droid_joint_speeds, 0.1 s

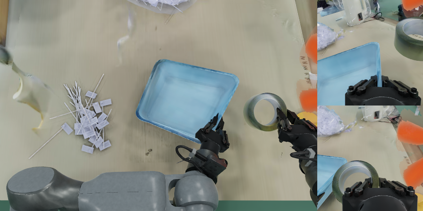R joints 43 -6 -100 134 99 -15 43, 449 -328 177, 73 0 -68, 0 -100 0, 19. L joints 17 -77 58 -103 -70 27 -69, 449 -174 105, 76 -35 -54, -49 -86 -15, 11. Camera 296 3 853, 24 0 -97, 0 -100 -1

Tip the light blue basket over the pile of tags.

[0.00, 0.00, 0.00, 0.00, 0.00, 0.00, 0.00, 1.00, -0.19, -0.17, 0.30, 0.22, -0.15, -0.11, -0.17, 1.00]
